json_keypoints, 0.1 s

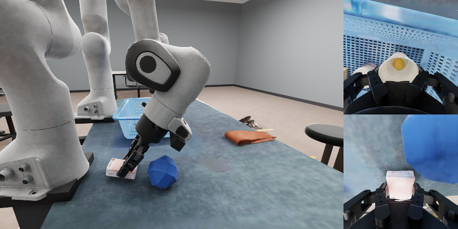R 168 -257 29, -57 5 -82, -9 -100 0, 48. L 274 35 61, -1 0 -100, 14 -99 0, 66. Camera 240 -663 294, 12 95 -30, 99 -13 0
{"right": {"points": [237.1, -263.4, 127.5, 171.5, -223.6, 29.3, 165.4, -290.8, 29.4]}, "left": {"points": [274.8, 35.6, 180.7, 279.9, -7.1, 60.7, 267.6, 78.1, 60.7]}}

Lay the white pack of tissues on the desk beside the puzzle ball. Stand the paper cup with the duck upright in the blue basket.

{"right": {"points": [237.0, -263.5, 127.6, 169.7, -243.7, 29.3, 167.2, -270.8, 29.3]}, "left": {"points": [276.2, 34.9, 182.1, 281.7, -7.8, 62.1, 269.3, 77.3, 62.1]}}
